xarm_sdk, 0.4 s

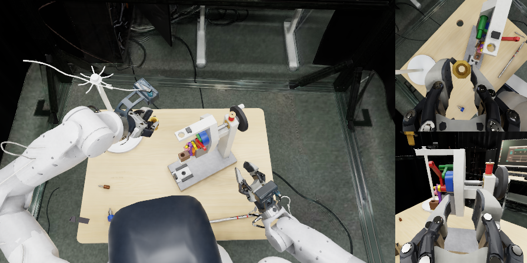R 351 -210 327, 80 53 28, 56 -83 0, 33. L 444 63 466, 50 -50 -71, -71 -71 0, 27. Camera 17 -44 1255, 44 -3 -90, -1 -100 2
right.set_servo_cartesian([350.7, -209.9, 327.4, -0.1, -73.7, -146.2])
right.set_gripper_position(220)
left.set_servo_cartesian([444.4, 63.2, 466.1, -179.8, -44.6, -45.1])
left.set_gripper_position(184)

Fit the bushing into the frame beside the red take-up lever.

right.set_servo_cartesian([351.3, -209.4, 333.6, 0.0, -73.5, -146.2])
right.set_gripper_position(222)
left.set_servo_cartesian([438.5, 16.4, 476.6, -179.7, -44.7, -51.1])
left.set_gripper_position(0)
